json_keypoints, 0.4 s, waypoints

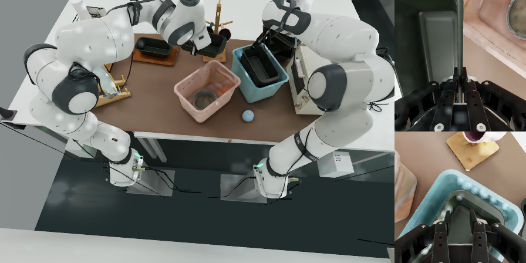R 593 -261 237, 18 34 -92, 85 -53 -3, 34. L 483 39 285, 38 -5 -92, -90 23 -38, 8. Camera -272 -10 951, 41 3 -91, 8 -100 1
{"right": {"points": [570.8, -301.7, 347.9, 569.9, -246.9, 237.9, 615.4, -275.5, 236.4]}, "left": {"points": [437.0, 45.6, 395.9, 470.1, 42.2, 279.8, 495.3, 35.9, 290.5]}}

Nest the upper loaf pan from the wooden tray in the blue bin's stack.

{"right": {"points": [625.0, -359.2, 345.7, 623.0, -306.0, 233.8, 672.5, -342.3, 232.6]}, "left": {"points": [436.3, -28.4, 396.7, 470.2, -46.4, 282.5, 486.1, -55.5, 290.5]}}
